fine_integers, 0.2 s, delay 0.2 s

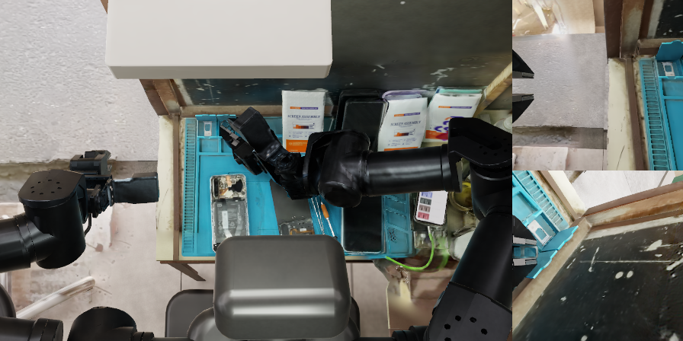R 423 71 42, 59 57 -58, 69 -72 0, 13. L 341 311 107, 51 0 -86, -86 0 -51, 16. Camera 57 22 1302, 22 0 -98, 0 -100 0
42255,7105,4218,-23367,-9404,-12068,1309,34074,31053,10737,-19191,19240,-5277,1573

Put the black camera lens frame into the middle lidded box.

42575,7334,4011,-23319,-9308,-12245,0,34075,31049,10724,-19203,19232,-5274,1660
